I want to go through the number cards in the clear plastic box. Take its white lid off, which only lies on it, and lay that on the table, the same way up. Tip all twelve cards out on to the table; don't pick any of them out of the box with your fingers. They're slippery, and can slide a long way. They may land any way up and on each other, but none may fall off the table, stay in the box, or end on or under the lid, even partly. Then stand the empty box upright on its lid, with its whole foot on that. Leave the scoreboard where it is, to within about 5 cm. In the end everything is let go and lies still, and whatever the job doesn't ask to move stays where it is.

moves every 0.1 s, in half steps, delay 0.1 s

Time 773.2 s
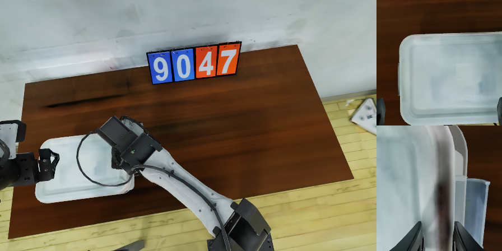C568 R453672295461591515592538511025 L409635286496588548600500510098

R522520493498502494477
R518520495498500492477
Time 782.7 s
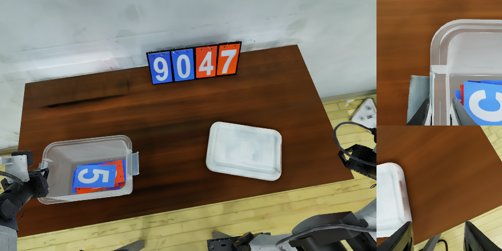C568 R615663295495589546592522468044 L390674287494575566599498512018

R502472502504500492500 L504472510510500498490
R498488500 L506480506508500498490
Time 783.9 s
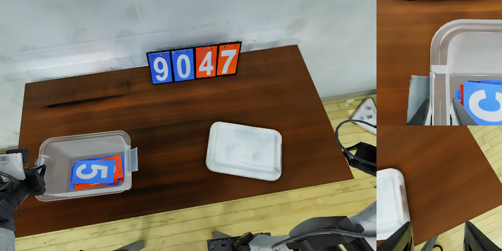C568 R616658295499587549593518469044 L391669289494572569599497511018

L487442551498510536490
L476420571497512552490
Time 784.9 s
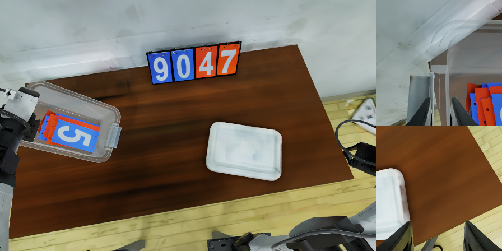C568 R616658295499587549593518469044 L388638325470549582577563491018

L452490588500504588490
L456496582500502588490
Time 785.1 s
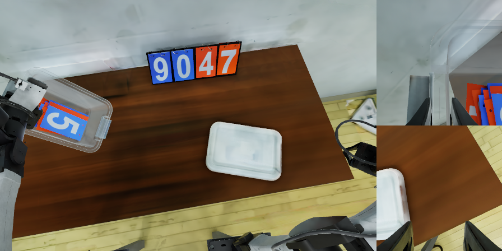C568 R616658295499587549593518469044 L387635334465538586563577491018

L467502554500498582490
L479512527498492578490
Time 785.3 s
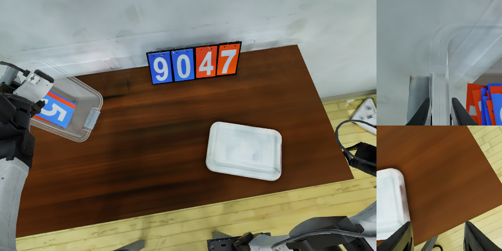C568 R616658295499587549593518469044 L386633341463529588551586493018

L504534496495486570490
L523554483489482562490
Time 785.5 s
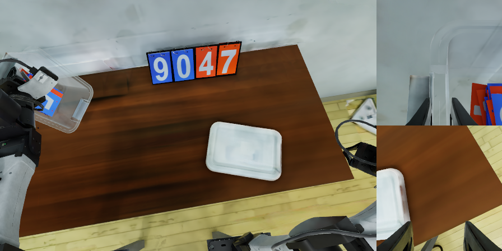C568 R616658295499587549593518469044 L386629345461511591530595501018

L535564474487480553490
L536550466492480550490
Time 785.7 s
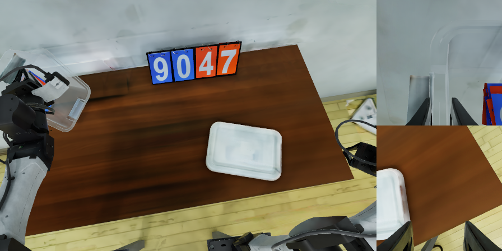C568 R616658295499587549593518469044 L392632345460505592517598502018

L520532465494478542490
L504522466494476536490
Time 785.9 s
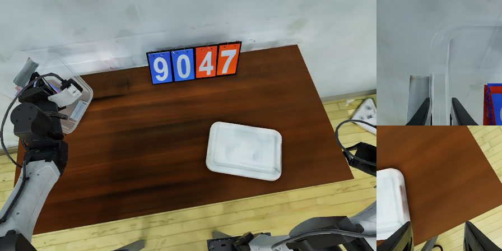C568 R616658295499587549593518469044 L396635345461501592510599503018

L496514468494476532490
L495512470497476528490
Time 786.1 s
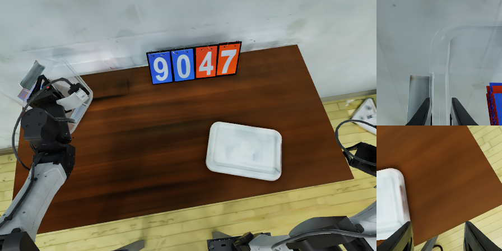C568 R616658295499587549593518469044 L400637344461498592503600503018

L497516470495478528490
L499520472495480526490
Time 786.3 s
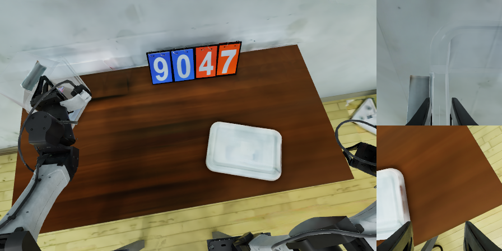C568 R616658295499587549593518469044 L402636343459493591497600506018

L499524474495480526490
L497522474495480526490
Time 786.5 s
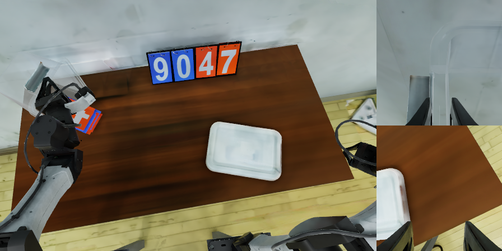C568 R616658295499587549593518469044 L404636342460490591493599508018

L497530478493480526490
L497540480491480526490
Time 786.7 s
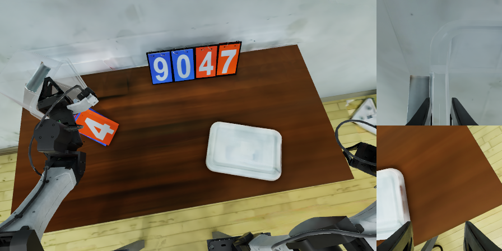C568 R616658295499587549593518469044 L406635340460485590488599511018

L503544480493480530490
L511554481492480536490
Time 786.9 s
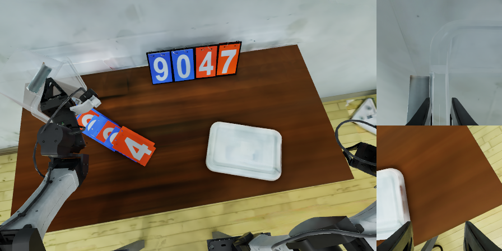C568 R616658295499587549593518469044 L408634339460480590484598514018

L497546486490480540490
L480536493486478539490
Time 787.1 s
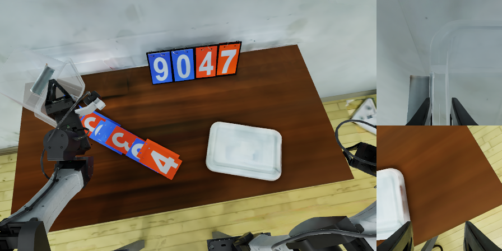C568 R616658295499587549593518469044 L410634338461474588477596518018

L454512500486480531490
L440492505487482523490
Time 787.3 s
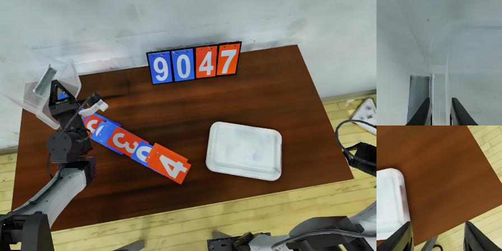C568 R616658295499587549593518469044 L411634338461472588472594518018

L419468510489484515490
L415440510494486510490
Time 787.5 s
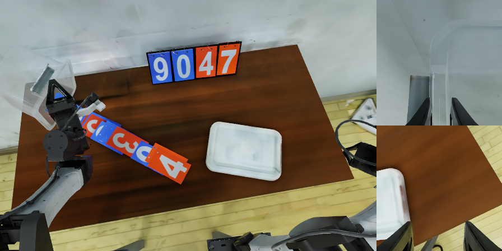C568 R616658295499587549593518469044 L407635340461474589467593513018

L422420506502488508490
L430406499508490506490
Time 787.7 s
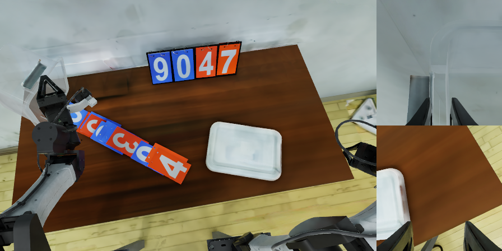C568 R616658295499587549593518469044 L402634342460478589466594508018

L444414491510490506490
L455430488508490506490
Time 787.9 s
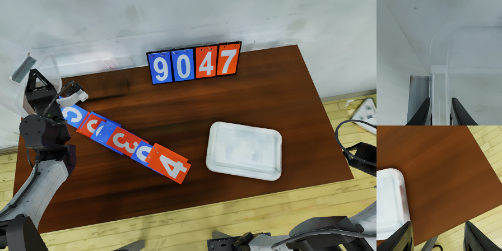C568 R616658295499587549593518469044 L397628344460478589466594508018

L469452484506490506490
L473466483504488506490
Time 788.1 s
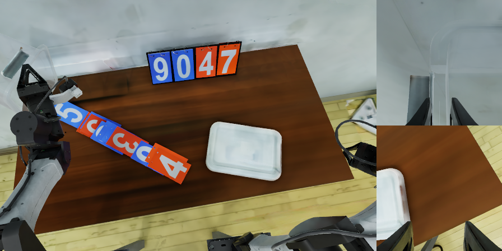C568 R616658295499587549593518469044 L395625345461477589467594510018

L475472481504486506490
L473470481506486508490
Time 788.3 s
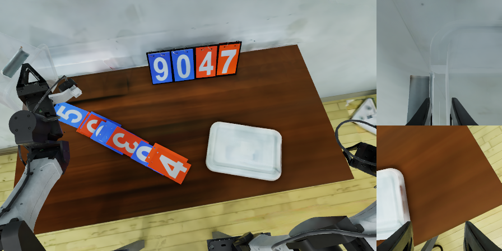C568 R616658295499587548593518469044 L396625345462478590467594509018

L473468479506486508490
L473468479506484508490
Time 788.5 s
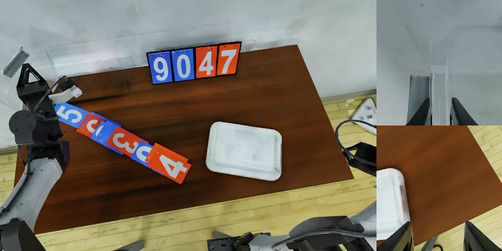C568 R616658295499587548593518469044 L395625345462478590467594509018

L475470481506486506490
L481476485504488506490
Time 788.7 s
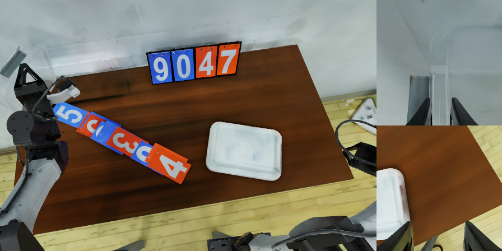C568 R616658295499587548593518469044 L394624344461477589466594510018

L486486491502490504490
L492496496500494502490
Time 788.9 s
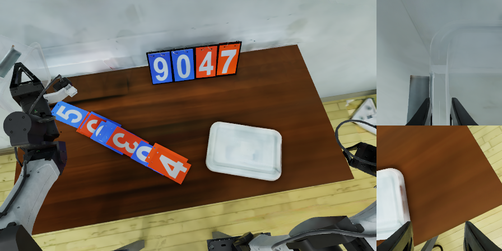C568 R616658295499587548593518469044 L393621343459475588464593510018

L496502500
hold
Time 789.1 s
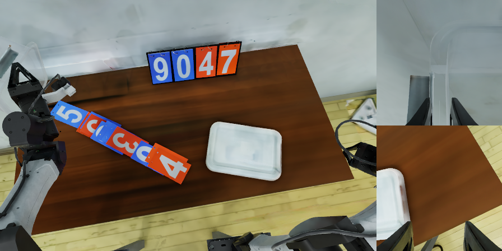C568 R616658295499587548593518469044 L392621342457474587463593509018

hold
hold
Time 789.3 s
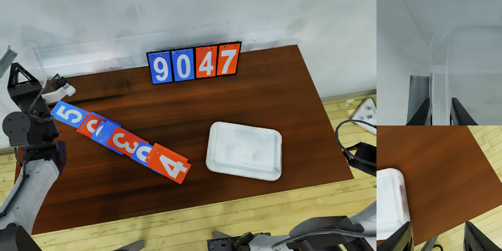C568 R616658295499587548593518469044 L392621342457474586463593509018

hold
L518502499498500492490
L536504496497500484490
L581502486492498464490
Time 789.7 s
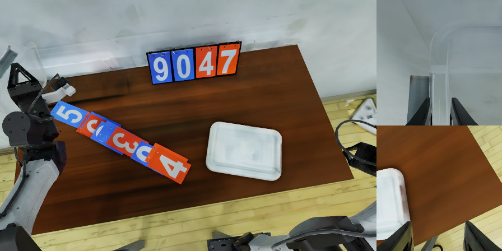C568 R616658295499587548593518469044 L392621342456476586464593508018

L625498480491500447490
L654492472493498434490
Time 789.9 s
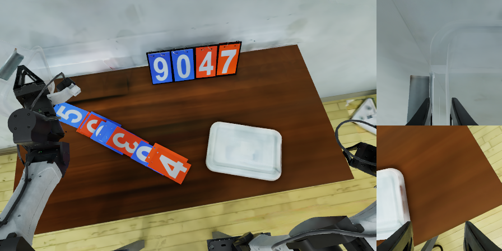C568 R616658295499587548593518469044 L399623341454486587472596501018

L650488465498490426490
L640496461498482420490
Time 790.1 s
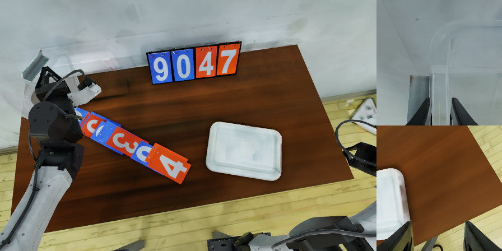C568 R616658295499587548593518469044 L414623340456499590486599494018

L634506461498476418490
L634516463500474416490
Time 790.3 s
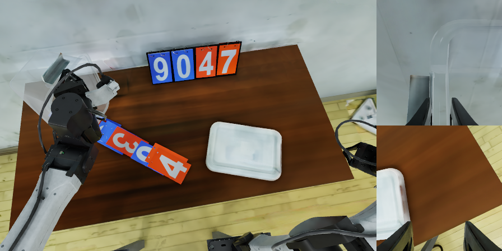C568 R616658295499587548593518469044 L428622337456513589504599487018

L638526471502472414490
L645552481498472414490
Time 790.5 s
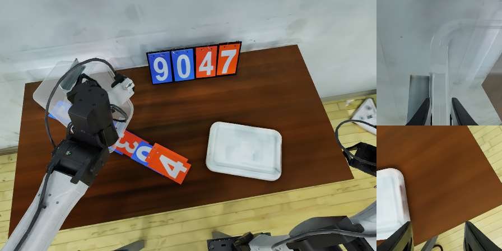C568 R616658295499587548593518469044 L439620332457525587522596483018

L653572485496474414490
L659578488498474412490
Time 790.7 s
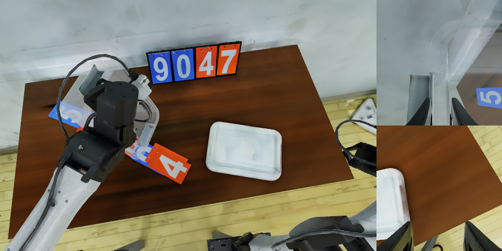C568 R616658295499587548593518469044 L451623330460538584540589479018

L661578486498474412490
L661590484494476414490
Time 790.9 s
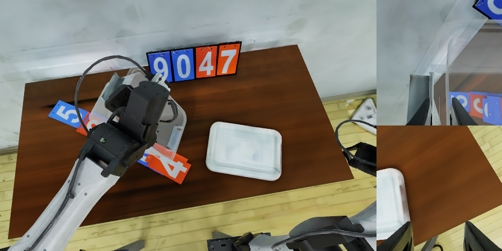C568 R616658295499587548593518469044 L461625328464545582553582479018

L663606482490478415490
L659622478486480421490
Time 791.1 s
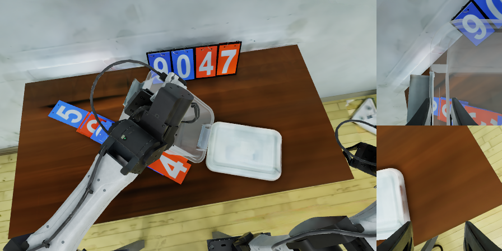C568 R616658295499587548593518469044 L473628327472552580570569480018

L655634474482482425490
L652642471479484429490
